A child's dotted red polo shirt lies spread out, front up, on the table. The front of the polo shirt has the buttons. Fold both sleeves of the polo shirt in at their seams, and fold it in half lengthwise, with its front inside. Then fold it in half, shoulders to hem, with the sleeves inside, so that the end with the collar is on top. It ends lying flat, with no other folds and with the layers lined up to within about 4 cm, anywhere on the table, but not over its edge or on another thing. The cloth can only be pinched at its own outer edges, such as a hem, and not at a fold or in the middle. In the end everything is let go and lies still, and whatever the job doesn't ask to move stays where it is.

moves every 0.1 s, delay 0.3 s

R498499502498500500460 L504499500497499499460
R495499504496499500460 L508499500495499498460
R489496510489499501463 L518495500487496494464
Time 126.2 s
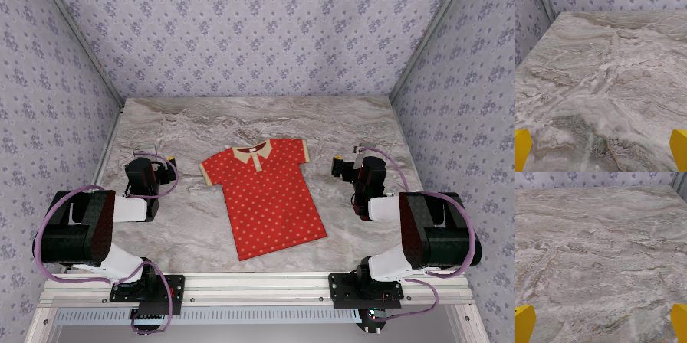C560 R582691374513544589599498486094 L414689371478543587597505522093

R484489518486498501482 L528486504483494492483
R475485526479497501491 L538484503476490488492
R471489525472497501500 L541494495467487487500
R469500521464498501500 L542509484458485486500
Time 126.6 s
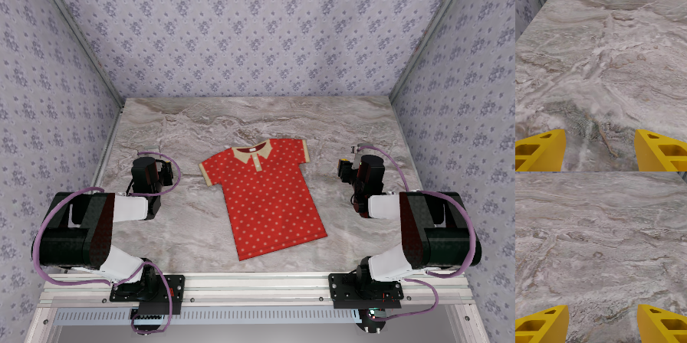C560 R581693375512551585599497488043 L418690371480552583598504521042

R470516515457498500500 L541520477452484487500
R472530505454498499500 L539530471449483488500
R473533500454498499500 L541530467449484487500
R475531494458498499500 L539527465453486488500
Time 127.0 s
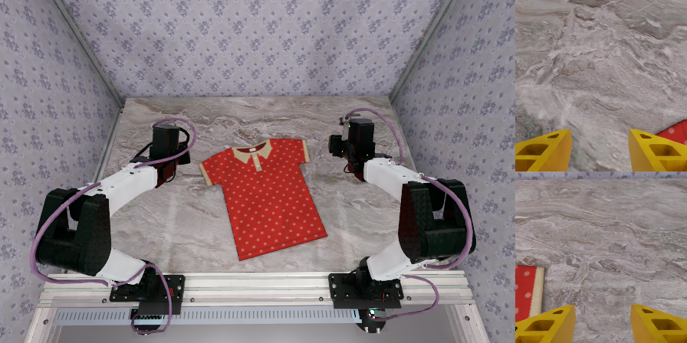C560 R570683390505566575600498495038 L435680378486571569597494525038

R476527493462497500500 L537523466456487488500
R480524488467498500500 L531520467462489490500
R483521487471498501500 L526517469467491492500
R488517483477499501500 L518512471474493495500
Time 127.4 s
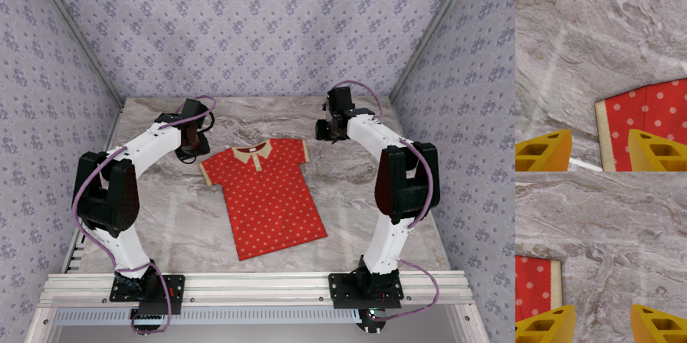C560 R561688399504588548600496499038 L450686379492594532592495538038

R491514483481499501500 L513508474479495497500
R494510482486499500500 L507505478485496499500
R494507486490500500500 L503503482489497500500
R495506488492500500500 L501503485491498501500
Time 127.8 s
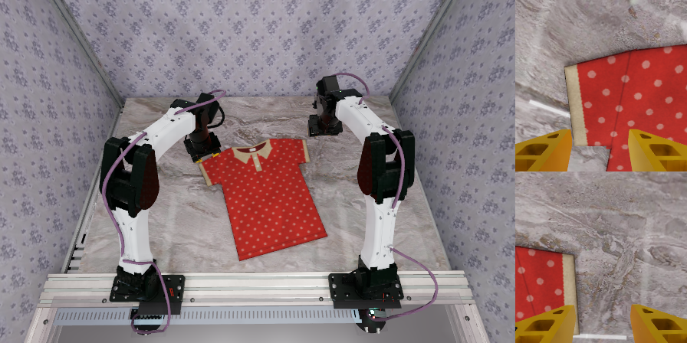C560 R557693400503596529600496502038 L458690377500600508589496545038

R495506491494500501500 L501502488493499501500
R495505493495500501500 L501502489494499501500
R496506493495500501500 L501503489494499501500
R496505495496500501500 L500503491494499501500
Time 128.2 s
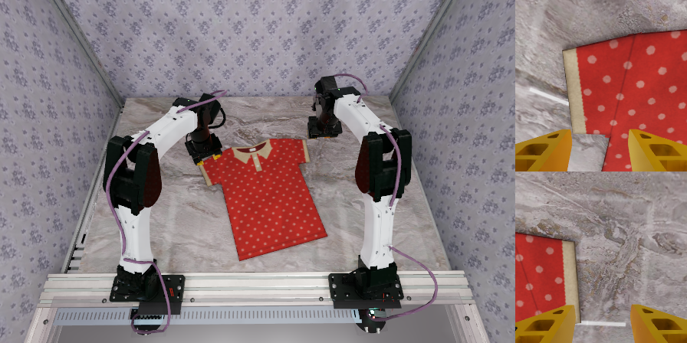C560 R556693398503597523600496502038 L459691375501600503588498547038

R497504496497500500500 L500502493496499501500
R498501498 L500501496
L500499497
hold
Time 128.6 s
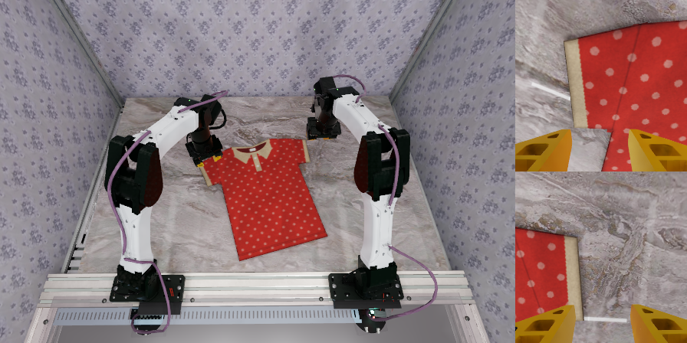C560 R556694397502598520600497502038 L459691373501600499588500548038

hold
hold
hold
R498503498 L497502499
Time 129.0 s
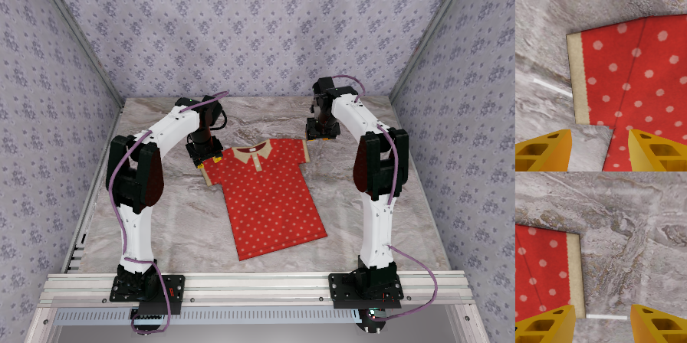C560 R555694397502598519600497502038 L459691372500600497588501548038

R495506497 L495505497
R488515492500499500500 L490513493
R483523488 L486519491
R484527489500498500500 L487519495503501499500
R486523495503499500500 L489514502506501498500
R492519502505500501500 L492508509509501497500
R496519504505500501500 L493507511509501497500
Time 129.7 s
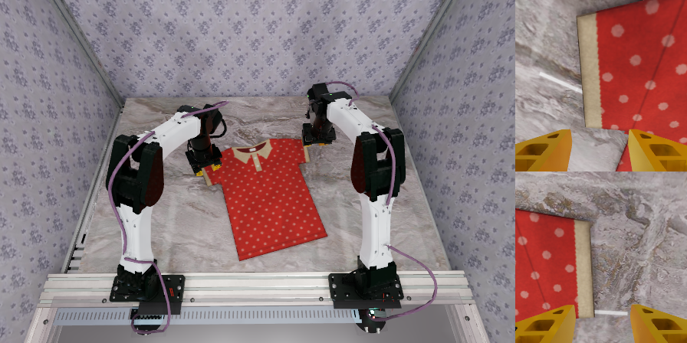C560 R551700393503599515600497504038 L457699367498600491588506548038

R498516505504500500500 L495504511508501497500
R499515505504500500500 L496502511508501497500
R499514503 L496500510507501498500
R501514500 L496499508506501498500
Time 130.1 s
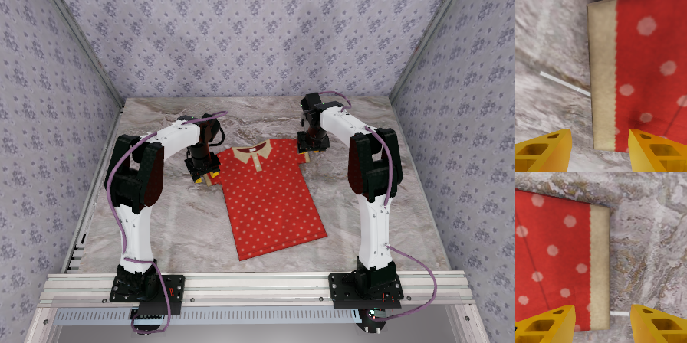C560 R548706391502599516600497505038 L455705365498600491588506548038

R501511500 L496497508505501498500
R501509500 L496497508505501498500
R501508500 L496496508505501498500
R501508499 L496496508505501498500
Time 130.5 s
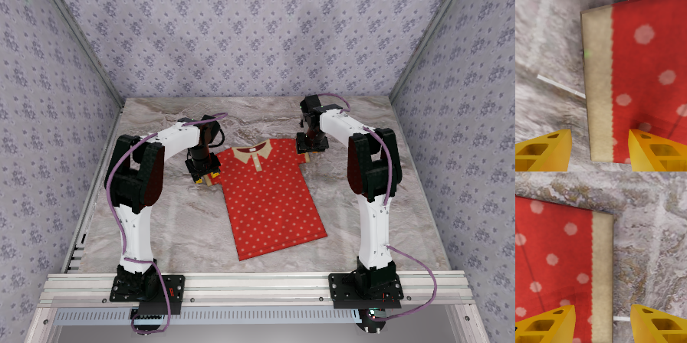C560 R548708392501598518600498505038 L455706366499600493588505548038

R502508499 L496497508505501498500
R501507499 L497496508505501499500
R501504500 L497496507504500500500
L497496505503500500500
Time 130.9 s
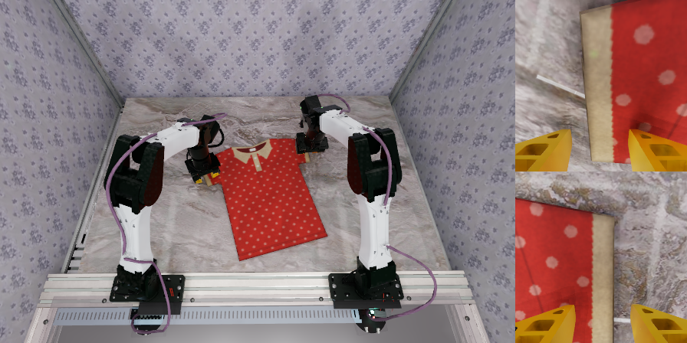C560 R548709392501598518600498505038 L455707366500600493588503548038

L497497501
L498497498
L499498498
L499499497
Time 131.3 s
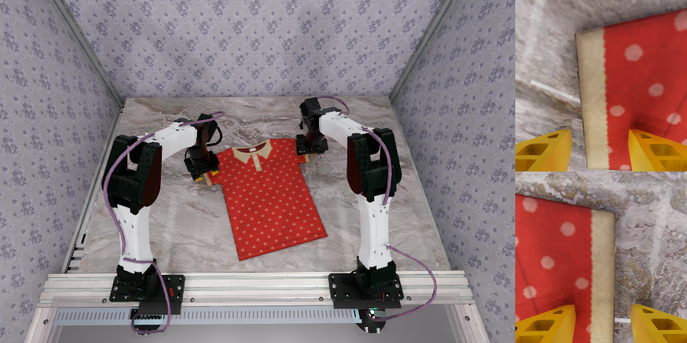C560 R548710392501598518600498505038 L455706368502600497588500548038

L499500497
L499500497
L499500497
L500500497
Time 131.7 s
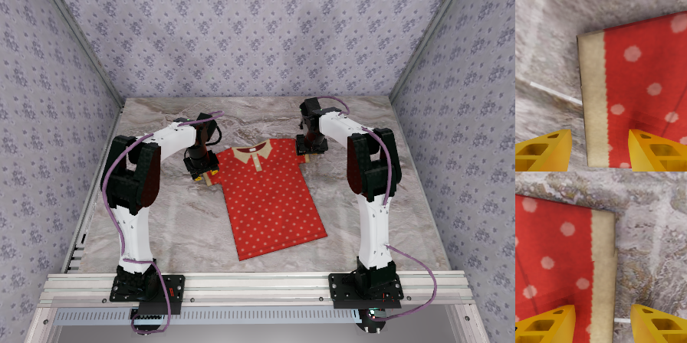C560 R548710392501598518600498505038 L455706369502600498588499547038

L500500497
L500500497
L500500498
hold
hold
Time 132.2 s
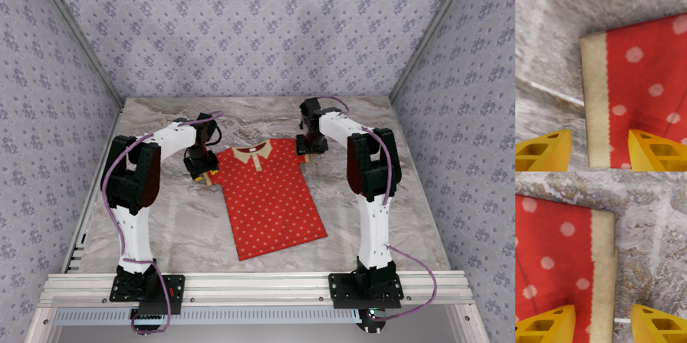C560 R548711392501598518600498505038 L455706368502600498588500547038

hold
hold
R500499500500500500462 L500500501500500500463
R500499500500500500462 L500500501500500500463
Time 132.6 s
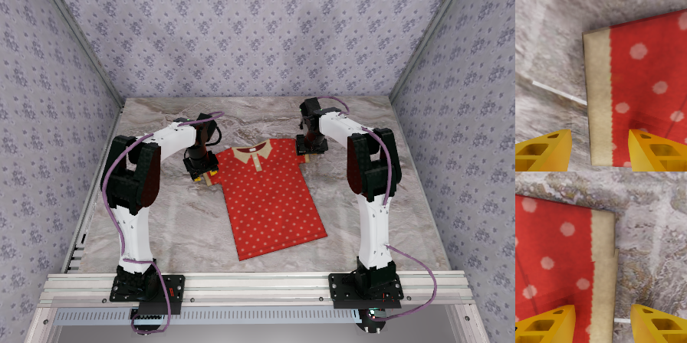C560 R548711392501598518600498505038 L454706368501600497588500547038

R504499499499501499482 L501500501500500500485
R503498498499501500490 L501500501501500500490
R503497500499501500490 L501500501501500500490
R503497500499501500490 L500500501501499500490
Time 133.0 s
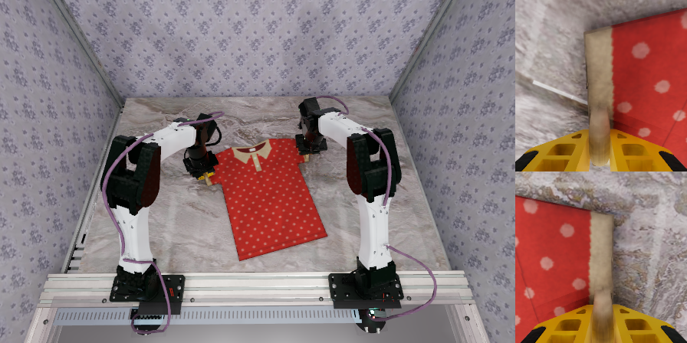C560 R547710392501598519600498506011 L454706368501600497588501547012

R502496500
R502496500
R502496500
R502496500
R501496500
R501496501
R501496501
R500497502 L501500502
R500498501
hold
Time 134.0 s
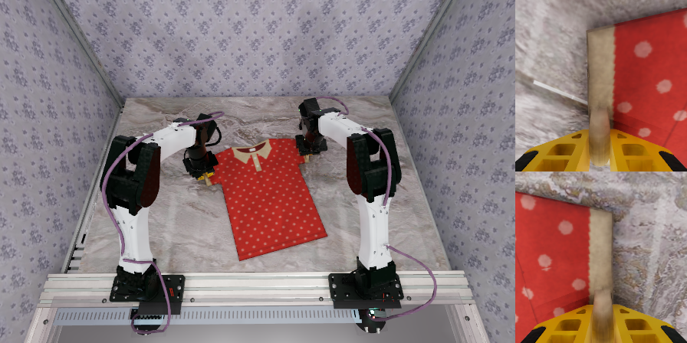C560 R547710392502598519600497506011 L454706368501600497588501547012

hold
hold
hold
R501496501501500500490 L500497500
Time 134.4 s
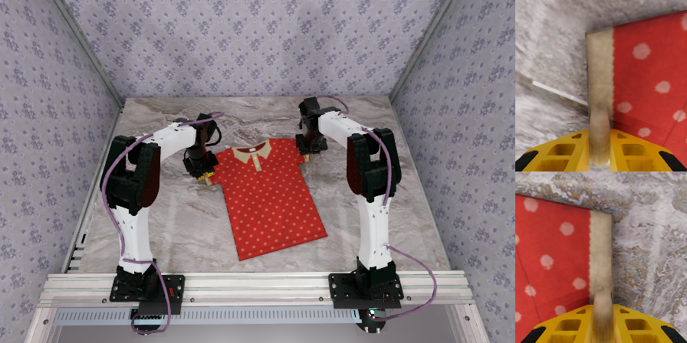C560 R547710392502598519600497505011 L454706368501600497588500548012

R500493501502500501490 L500493500501501501490
R499483500505499501490 L502483500504501502490
R497473499508498502490 L503474500506502503490
R493463497510497502490 L508468500508504503490
R488455497513495502490 L512467498508505504490
R480455498515492501490 L517471498506507507490
R474461496515489499490 L521474500504509509490
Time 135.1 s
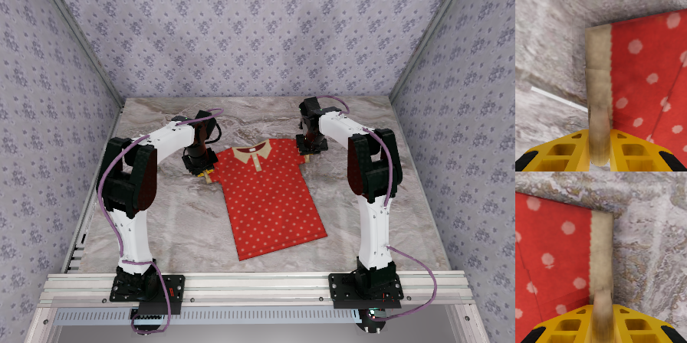C560 R547708391501598519600498505011 L455701369500600503588498547012

R466472493513486497490 L526480505503511509490
R463479492511484496490 L529485507501512509490
R464488493509484495490 L528500505497513510490
R466493493507484494490 L527515503493513511490
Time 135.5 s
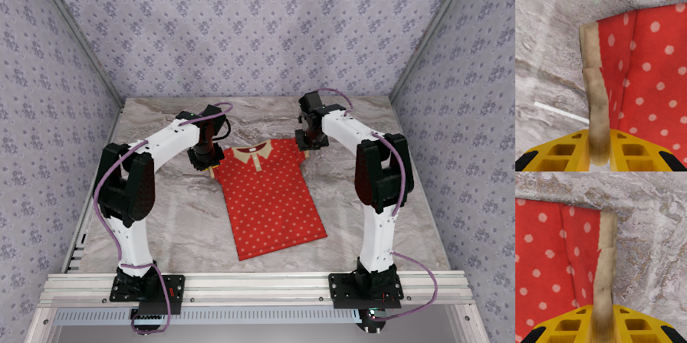C560 R543697389499596529600498510011 L461691370497599513592498540012

R471498495505486494490 L521526500490512511490
R476503497504488494490 L516528499489511510490
R483504500503491495490 L509523498491509508490
R487505502502493496490 L506519498492507506490
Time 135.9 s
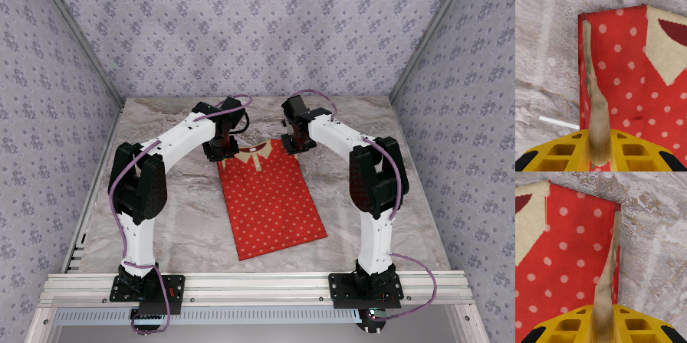C560 R532696386499595532597493524011 L473686373494598518595501530012

R491505503502495497490 L502515496493506505490
R493505502501496498490 L502514497494505505490
R494504501501496499490 L501514496495504504490
R494503501501496499490 L501514496495504504490
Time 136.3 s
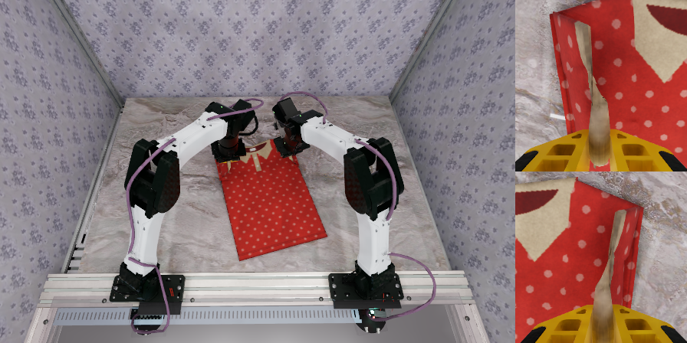C560 R528696385501594534595489530011 L476690374490599513597506524012

R494503501501496499490 L501514496495504504490
R494503501501496499490 L501514496495504504490
R494503501501497499490 L501512497496503504490
R495502502 L500507498497502502490
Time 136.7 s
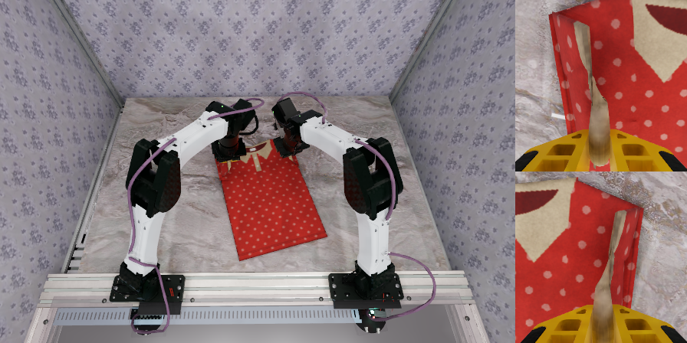C560 R528696385501594534595488530011 L476690374490599513597507523012

R496500503
R498498504
R499498504
R499499502
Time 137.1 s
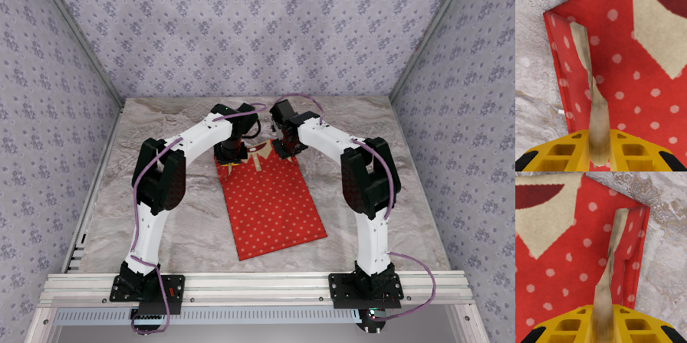C560 R527697385501594533593487533011 L477693373487599509597511520012

hold
hold
hold
hold
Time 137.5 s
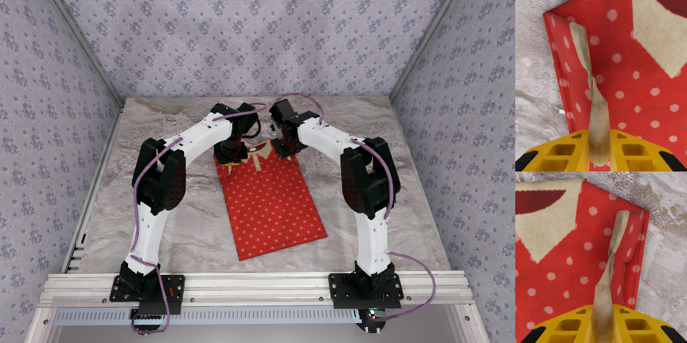C560 R527697386501594534593487533011 L477693373487599509597511519012

hold
R500500499500500500532 L500500500500500500532
R500500499500500500532 L500500500500500500532
R501500499500500500524 L500500500500500500523
hold
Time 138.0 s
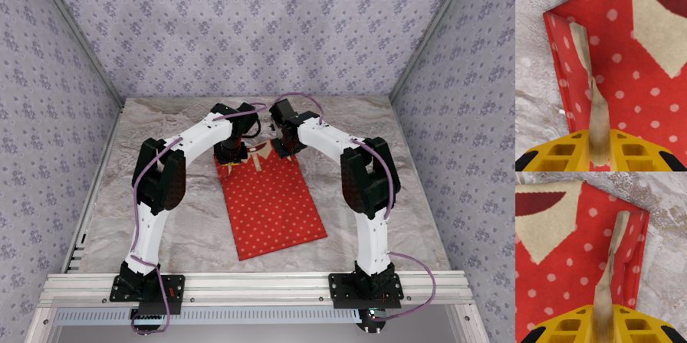C560 R527697386501594535593487533015 L477693373487599509597511519015

hold
hold
hold
hold
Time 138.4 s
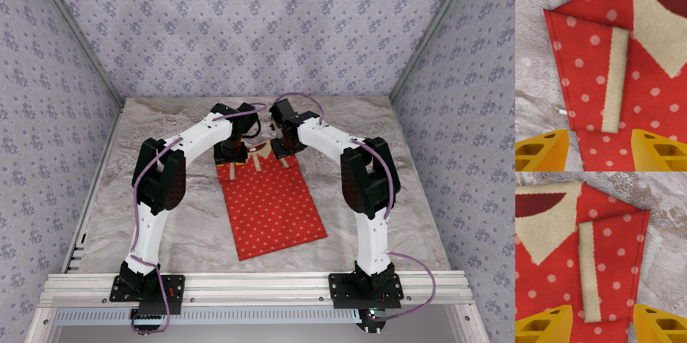C560 R527697386501594535593487533042 L477693373487599509597511519042

hold
R500497498 L499494500
R500493498 L497487499
R492488491499501500500 L481480494502503495500
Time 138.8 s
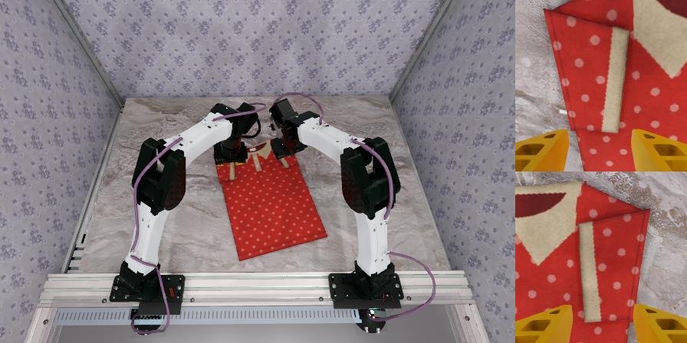C560 R527697386501594535593487533042 L477693373487599509597511519042

R486482484498501500500 L465475488503507492500
R473480472496502501500 L443474482505511485500
R465478465496504502500 L434471487509513479500
R458479458495506502500 L433477489512516475500
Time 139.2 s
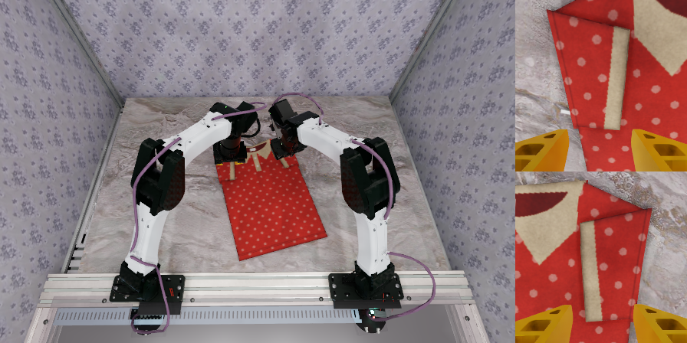C560 R526697385501594534593487534042 L474692372487599507598512517042

R456481453495508502500 L438486489513520474500
R455483451494510503500 L448493489513522475500
R456488449494511502500 L455495491513523476500
R458494450493511501500 L468494494513522479500
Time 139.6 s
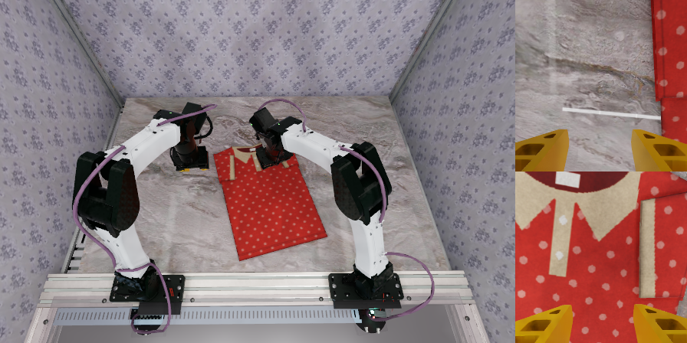C560 R510695372500596529593490536042 L443686362504600509599495512042

R458501450492511500500 L476493495513520482500
R463508453491511499500 L489492496512517486500
R468514455490511498500 L496491497511514488500
R476514462491511497500 L504491498509510491500
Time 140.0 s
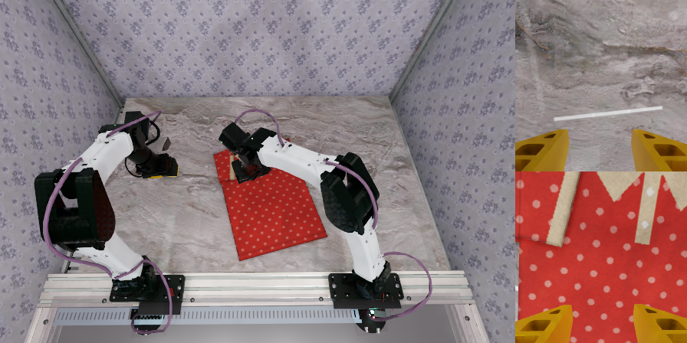C560 R494692358496596526594495533042 L426687358522597511598478501042

R480512469492510498500 L508492499507507493500
R488509478493508498500 L509493499506505494500
R495508483493506498500 L508493499505503495500
R501506489494505498500 L508494499505502495500
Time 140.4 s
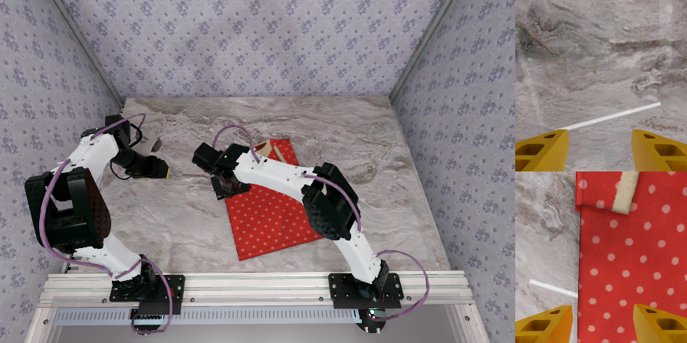C560 R480695345496598522596497528042 L421687358530594514595471490042

R503505492494504498500 L508494499505501495500
R503504492495503498500 L506494500504501496500
R503504493495502498500 L503494502504501497500
R503504493495502497500 L501497503503500499500
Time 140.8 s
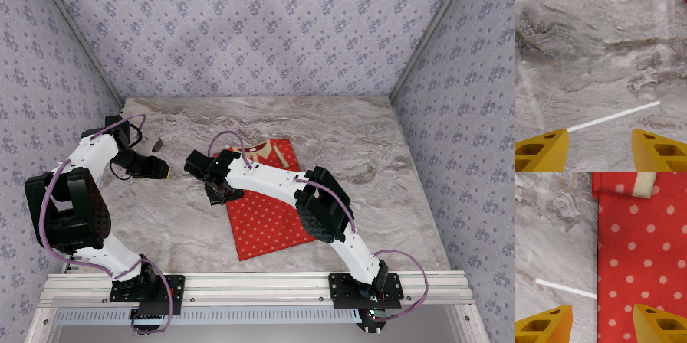C560 R477696341497598520597498524042 L422687357532594514594470487042

R503504493495501497500 L500499502
R503504493495501498500
R503503494496501498500
R502501496
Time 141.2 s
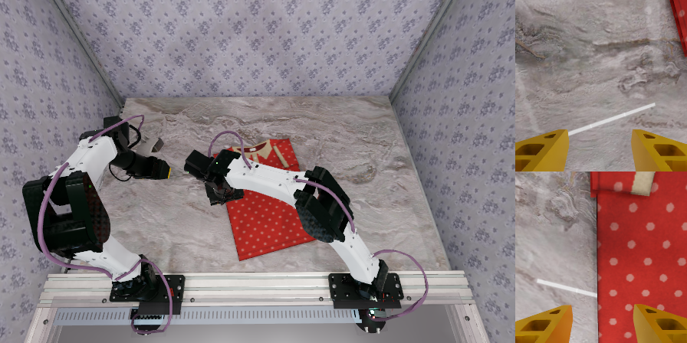C560 R477696341498598519597498523042 L424685357535592517593467485042

hold
hold
hold
hold
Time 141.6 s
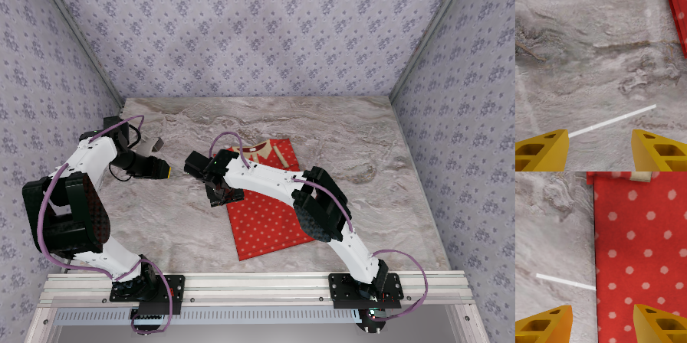C560 R478697339500599516598497522042 L424685357535592518593467485042

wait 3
R499505501
R499509501
R499517501
R499524501
R500528501
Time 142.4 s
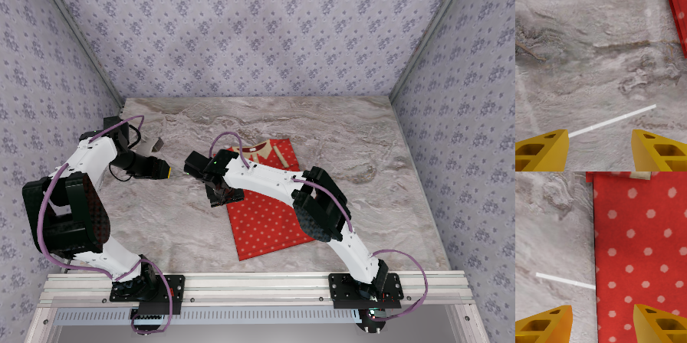C560 R478697339500599515598497522042 L424685357535592518593467485042

R500530501501499501500
R498525502
R497520502
R496514503
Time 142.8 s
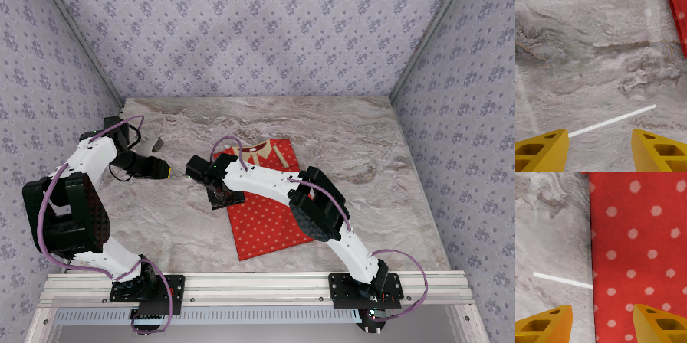C560 R478702339501599514597496522042 L424685357535592518593467485042

R498512502
R500510501
R501509500
R502508500
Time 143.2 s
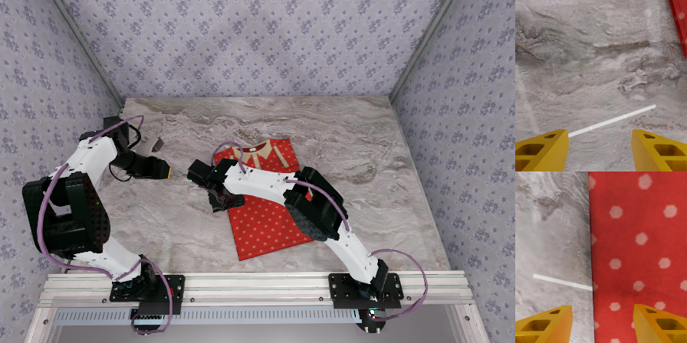C560 R478707339500599515598497522042 L424685357535592518593467485042

R502507500
R502507500
R502507500
R501505500
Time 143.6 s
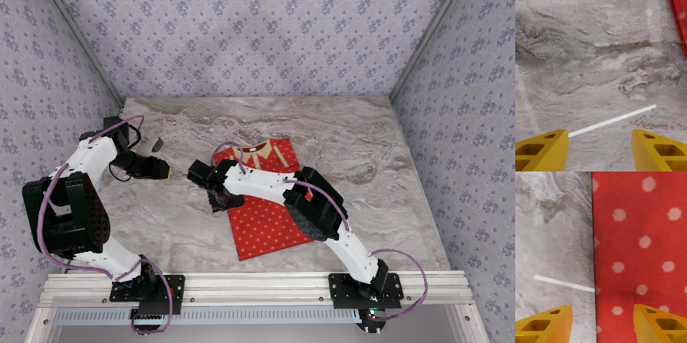C560 R477707339499599515598497522042 L424685357535592518593468485042

R500503501
hold
hold
hold
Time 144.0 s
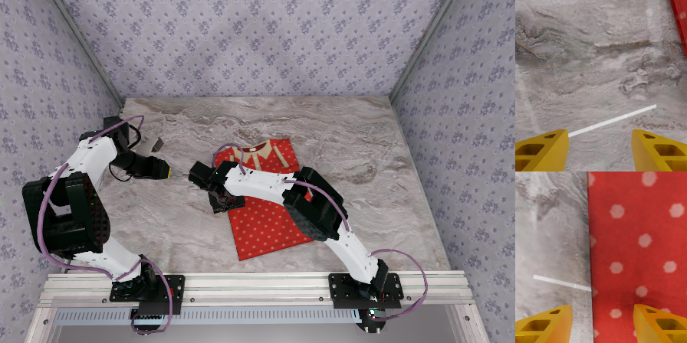C560 R478709339499599515598497522042 L424685357535592518593468485042

hold
hold
R501500500500500499460
R501500500500501499460
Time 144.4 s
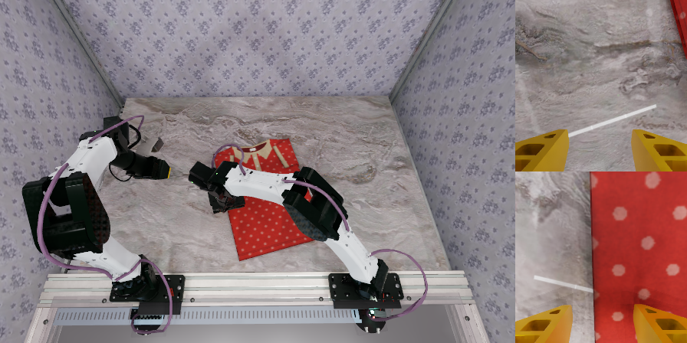C560 R478709339499599516597497522042 L424685357535592518593468485042

R501500500500501500480
R500499501500501500490
R500499501500501500490
R500499500500501500490
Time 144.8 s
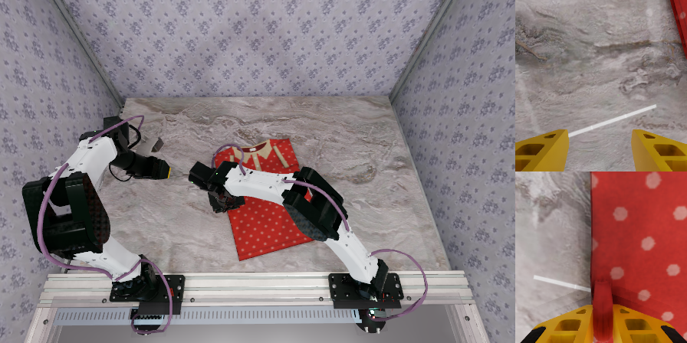C560 R478709339499599516597497523011 L424685357535592518593468485042

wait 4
R499495500
R498491500
R496480500500500503490
R495469499499500505490
R497452499497500510490
R498435499496500516490
R505417501494499526490
